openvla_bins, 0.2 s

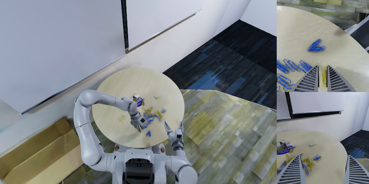R 273 239 1231, 3 -59 81, 100 4 -1, 119. L 22 321 1329, 23 68 69, -63 65 -43, 20. Camera 1317, 0 -56 -83

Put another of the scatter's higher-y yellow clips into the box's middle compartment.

128 128 128 128 128 128 253 128 131 130 128 128 128 46
